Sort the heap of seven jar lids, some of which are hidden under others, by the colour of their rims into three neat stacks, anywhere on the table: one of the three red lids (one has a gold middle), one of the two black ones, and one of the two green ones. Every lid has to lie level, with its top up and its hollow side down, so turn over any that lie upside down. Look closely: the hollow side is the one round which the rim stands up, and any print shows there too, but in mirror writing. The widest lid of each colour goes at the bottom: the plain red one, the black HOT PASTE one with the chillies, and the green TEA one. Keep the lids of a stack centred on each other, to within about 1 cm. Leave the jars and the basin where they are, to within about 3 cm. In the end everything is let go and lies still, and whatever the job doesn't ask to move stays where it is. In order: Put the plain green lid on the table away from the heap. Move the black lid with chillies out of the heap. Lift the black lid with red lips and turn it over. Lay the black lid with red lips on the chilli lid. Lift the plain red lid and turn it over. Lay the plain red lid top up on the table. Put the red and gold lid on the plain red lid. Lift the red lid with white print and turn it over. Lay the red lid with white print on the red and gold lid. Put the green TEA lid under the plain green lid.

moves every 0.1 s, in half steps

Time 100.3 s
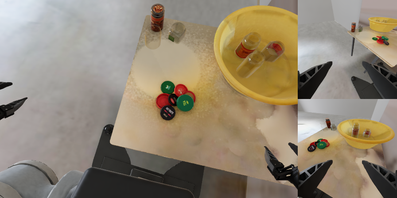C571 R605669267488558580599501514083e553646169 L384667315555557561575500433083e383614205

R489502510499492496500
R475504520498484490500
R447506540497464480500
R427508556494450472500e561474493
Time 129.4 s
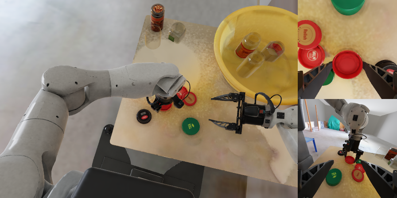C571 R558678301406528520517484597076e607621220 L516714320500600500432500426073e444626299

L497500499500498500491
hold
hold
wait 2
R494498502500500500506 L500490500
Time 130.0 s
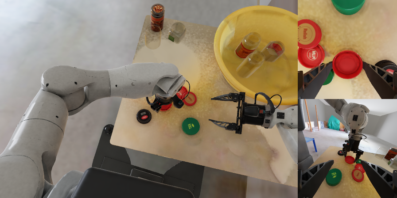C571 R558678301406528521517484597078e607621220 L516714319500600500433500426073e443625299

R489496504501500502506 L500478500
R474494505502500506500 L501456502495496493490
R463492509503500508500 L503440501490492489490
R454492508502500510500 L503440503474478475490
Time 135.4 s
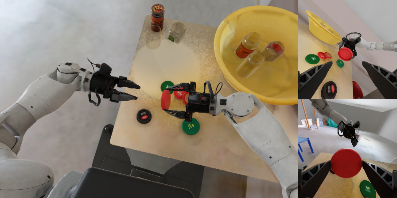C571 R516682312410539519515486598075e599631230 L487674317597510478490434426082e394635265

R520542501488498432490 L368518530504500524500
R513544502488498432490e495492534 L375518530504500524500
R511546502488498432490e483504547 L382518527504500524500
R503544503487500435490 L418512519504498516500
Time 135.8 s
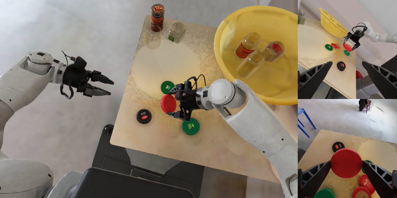C571 R521693311441580512508491599075e597629238 L463677322594527479501436423082e388627266

R505546502487500435490 L445508513502498510500
R503548501487498435490 L475504502
R505548502486498433490 L492502501
R503540503489498445490
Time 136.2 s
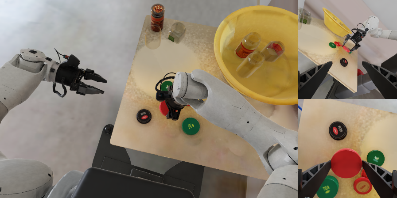C571 R521703311484599503505498600075e587627256 L458678324593530479503436423082e387625266

R504532505493498458490e441490566
R508520505498500475490e465496534
R503508501498500490490
R506502504
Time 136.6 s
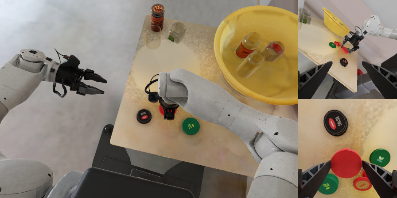C571 R522706311499600500504500600075e581626263 L458678324593530479503436423082e387625266

R503500503 Le498490505
R503500503 Le498490505
L497498503
hold
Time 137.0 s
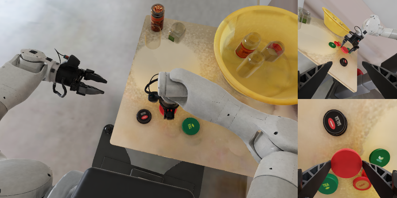C571 R522706311499600500504500600075e580626264 L458678323593530479503436423082e387624267

hold
hold
hold
hold
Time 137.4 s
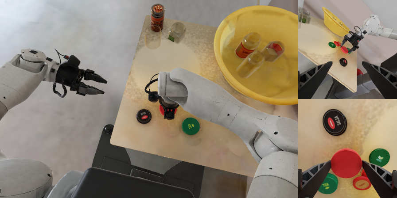C571 R522706312499600500505500600075e580626263 L458678323593530479503436423082e387624267

hold
R502516499501500502490
R502532499502500506490
R501538496
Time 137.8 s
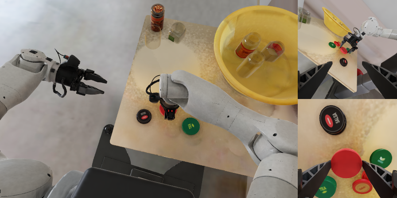C571 R522710312498600502504498600075e580628262 L458678323593530479503436423082e387624267

R499532496
R497520499
R497514499
R497508499498500501514
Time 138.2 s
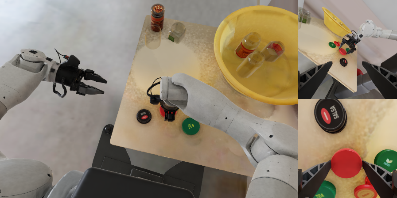C571 R523714312498600501505499600076e580630261 L458678323593530479503436423082e387624267

R496504499498500501509
R497500499500500500507
hold
hold
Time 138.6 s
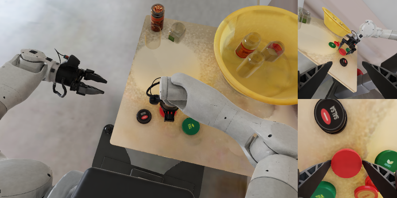C571 R522714312498600501505499600082e579630261 L458678323593530479503436423082e387624267

hold
hold
R500490500
R500482500
R506456504501502502500
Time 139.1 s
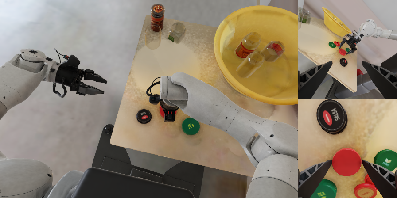C571 R523712311497600501505500600082e581629261 L458678323593530479503436423082e387624267

R513434506501502504500
R547434525505504509500
R576446541507508512500
R600474549507512512500
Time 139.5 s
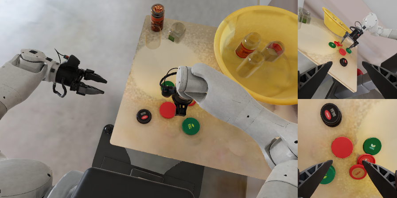C571 R533701316491600503508497600082e589624257 L458678323593530479503436423082e387624267

R602494553509510514500
R584522540506510511500
R561538529503508509500
R526532514500504506500
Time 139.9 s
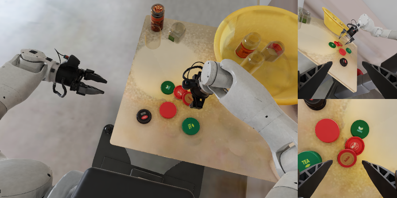C571 R548705324484598508513494599082e593623252 L458678323593530479503436423082e387624267

R515520505
R499506503
hold
hold
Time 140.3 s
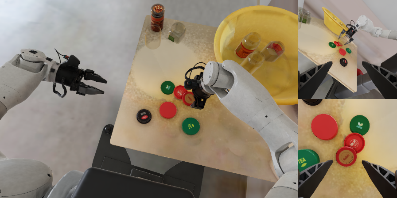C571 R549707324484598508514494599082e593624252 L458678323593530479503436423082e387624267

hold
R490516502
R484532502496500501500
R487536498
R496532499
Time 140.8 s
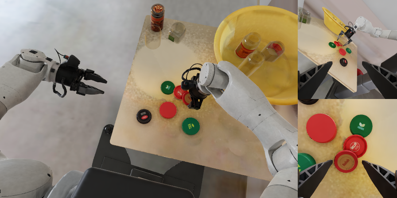C571 R547711325483598507514495599082e590626253 L458678323593530479503436423082e387624267

R499524498500500500492
R499518498500500500492
R499510498500500500476
R499504498500500500480
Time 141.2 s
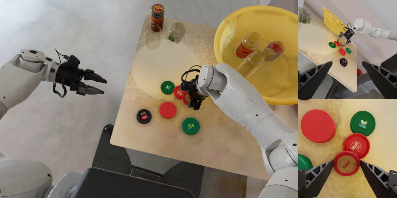C571 R547714325483598507514495599067e589628253 L458678323593530479503436423082e387624267

R499502498500500500489
R499502498500500500490
R499502498500500500490
R499502498498500501490
R501492497
R503482497
R494452494499500496490
